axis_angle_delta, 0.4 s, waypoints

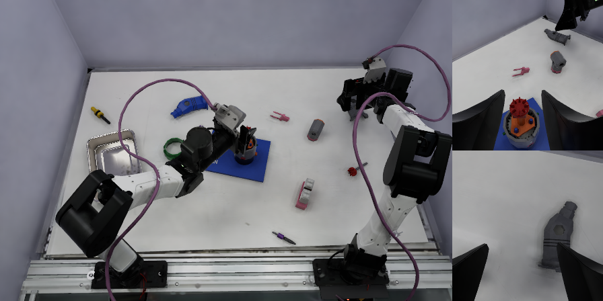R 537 -385 117, 83 26 -49, 28 -96 -3, 86. L 354 -21 219, 72 -70 1, -70 -72 1, 46. Camera -155 47 969, 50 -1 -87, -1 -100 1

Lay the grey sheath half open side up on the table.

right position: 3.8 -5.1 -2.1; rotation: -0.42 0.80 -0.42 11.5; gripper: 8.6
left gripper: 4.5
